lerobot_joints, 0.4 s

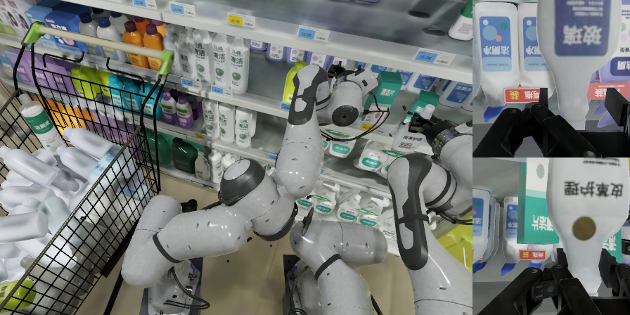R joints -5 -78 -43 -162 -22 153 -24, 317 -517 506, 91 -12 -41, 13 99 0, 38. L joints 80 -55 -104 -90 13 178 -67, 608 -372 469, 94 -29 -20, 30 95 1, 66. Camera -311 16 1141, 60 1 -80, 2 -100 0
{"right_j1.pos": -5.4, "right_j2.pos": -78.3, "right_j3.pos": -43.4, "right_j4.pos": -162.1, "right_j5.pos": -21.5, "right_j6.pos": 152.5, "right_j7.pos": -24.3, "right_grip.pos": 43, "left_j1.pos": 79.7, "left_j2.pos": -54.6, "left_j3.pos": -103.9, "left_j4.pos": -89.6, "left_j5.pos": 13.0, "left_j6.pos": 178.3, "left_j7.pos": -67.3, "left_grip.pos": 74}

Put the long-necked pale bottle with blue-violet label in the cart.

{"right_j1.pos": -5.4, "right_j2.pos": -78.3, "right_j3.pos": -43.4, "right_j4.pos": -162.1, "right_j5.pos": -21.5, "right_j6.pos": 152.5, "right_j7.pos": -24.3, "right_grip.pos": 0, "left_j1.pos": 83.1, "left_j2.pos": -57.7, "left_j3.pos": -104.8, "left_j4.pos": -85.3, "left_j5.pos": 11.8, "left_j6.pos": 178.3, "left_j7.pos": -68.9, "left_grip.pos": 29}
